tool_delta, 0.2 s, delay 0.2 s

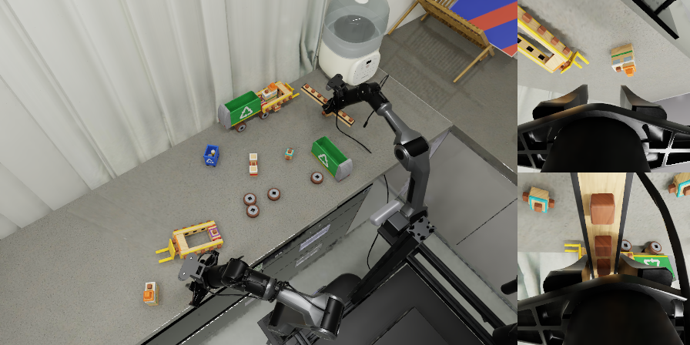R 280 1107 1001, -54 76 36, -65 -10 -75, 31. L -195 1097 301, -63 75 22, -33 0 -94, 41. Camera 1302, 0 85 52, 100 0 0

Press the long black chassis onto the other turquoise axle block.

R510451511508495513469 L500500500500500500499
